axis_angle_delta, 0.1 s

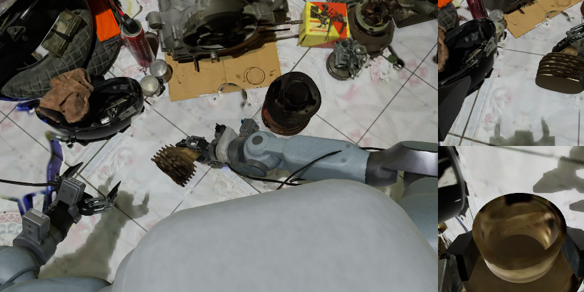R 302 86 62, 24 68 -69, -56 -49 -67, 69. L 254 276 283, 61 -46 -64, -60 -80 0, 101. Camera 107 22 1186, 17 -3 -99, -20 -98 0

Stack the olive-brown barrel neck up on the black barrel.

right position: 0.4 0.8 1.9; rotation: -0.62 -0.61 0.50 8.9; gripper: 2.8
left position: 0.0 0.0 0.0
